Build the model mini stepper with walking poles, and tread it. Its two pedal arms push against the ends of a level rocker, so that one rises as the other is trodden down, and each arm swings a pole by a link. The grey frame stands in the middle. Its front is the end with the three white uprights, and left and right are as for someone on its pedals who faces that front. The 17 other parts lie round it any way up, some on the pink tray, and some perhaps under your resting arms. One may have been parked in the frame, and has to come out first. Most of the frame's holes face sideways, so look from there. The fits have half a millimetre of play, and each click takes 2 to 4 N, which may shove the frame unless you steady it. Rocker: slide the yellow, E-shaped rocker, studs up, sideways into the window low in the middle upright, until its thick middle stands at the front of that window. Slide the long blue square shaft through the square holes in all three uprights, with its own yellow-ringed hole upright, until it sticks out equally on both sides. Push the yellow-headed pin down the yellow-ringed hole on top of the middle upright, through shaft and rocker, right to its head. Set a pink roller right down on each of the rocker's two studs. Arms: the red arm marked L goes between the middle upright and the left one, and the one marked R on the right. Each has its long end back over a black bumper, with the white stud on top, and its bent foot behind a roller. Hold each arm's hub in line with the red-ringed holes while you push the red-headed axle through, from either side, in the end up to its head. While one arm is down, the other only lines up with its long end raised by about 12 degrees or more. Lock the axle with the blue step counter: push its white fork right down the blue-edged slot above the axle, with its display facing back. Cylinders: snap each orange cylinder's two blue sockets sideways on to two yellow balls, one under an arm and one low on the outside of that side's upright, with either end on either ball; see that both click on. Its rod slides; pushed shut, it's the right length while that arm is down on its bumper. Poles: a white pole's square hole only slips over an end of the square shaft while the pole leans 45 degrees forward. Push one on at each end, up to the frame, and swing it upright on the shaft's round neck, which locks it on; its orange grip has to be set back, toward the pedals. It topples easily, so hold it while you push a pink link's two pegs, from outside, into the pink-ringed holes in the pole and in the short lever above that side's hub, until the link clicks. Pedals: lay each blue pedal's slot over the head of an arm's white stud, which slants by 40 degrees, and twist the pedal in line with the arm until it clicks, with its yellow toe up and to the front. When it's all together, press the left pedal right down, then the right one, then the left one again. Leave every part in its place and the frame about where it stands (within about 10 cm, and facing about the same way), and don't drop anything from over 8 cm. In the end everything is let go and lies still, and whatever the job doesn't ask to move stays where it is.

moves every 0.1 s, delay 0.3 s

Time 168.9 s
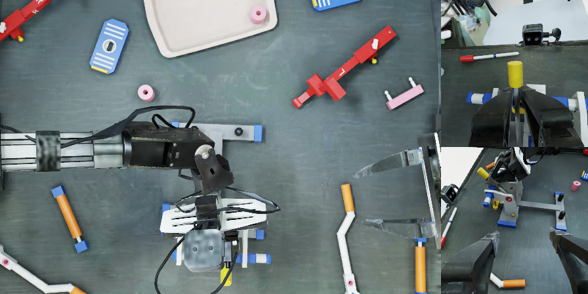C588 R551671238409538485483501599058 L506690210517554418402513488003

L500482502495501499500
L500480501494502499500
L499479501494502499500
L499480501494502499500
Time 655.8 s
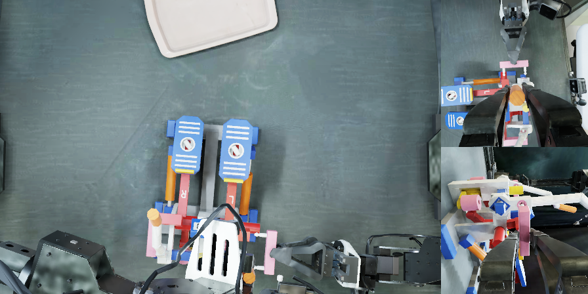C588 R521687216400498507502400502010 L512654217550586499493504400013

L502500495504498499490
L502499494504499499490
L502499494504498499490
L502499493505498499490
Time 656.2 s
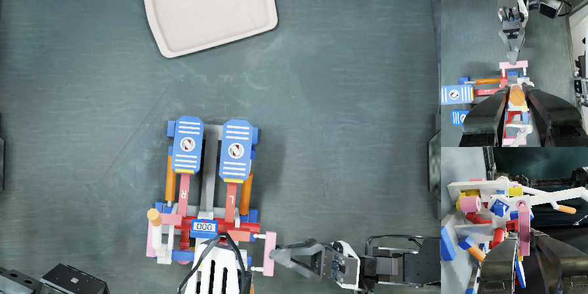C588 R521687215400498507502400502010 L512653213551586507492513401013

L503500494504499499490
L503499497
L503499500
L503499500
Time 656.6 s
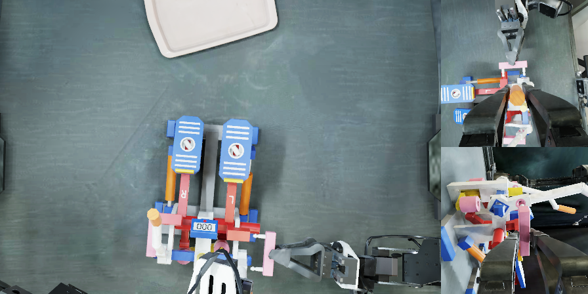C588 R521687215400498507502400502010 L511653211551585512492518402013

L503499500
L503499500
L503500500
L502499501
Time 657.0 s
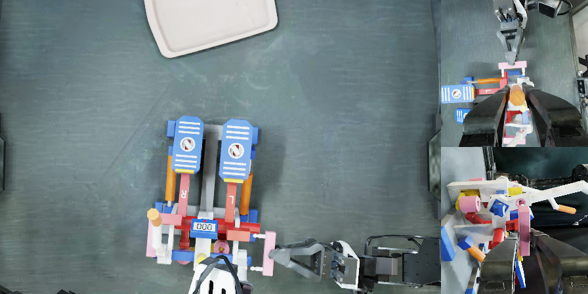C588 R521687215400498507502400502010 L511653211551585513492519402013

hold
L502499501
hold
hold
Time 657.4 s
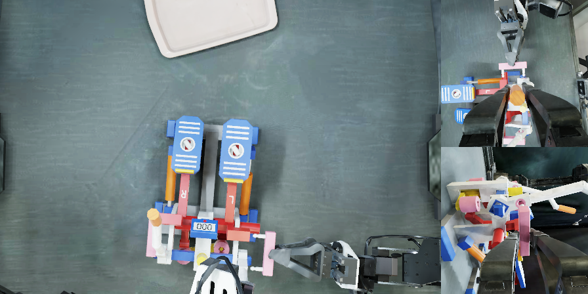C588 R521687215400498507502400502010 L512653211551585513493519402013

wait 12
R500500500501500499490 L500499502499499500490
R499500500 L500499503497500500490
R498500501 L499498503
R497499501501500499490 L498499503
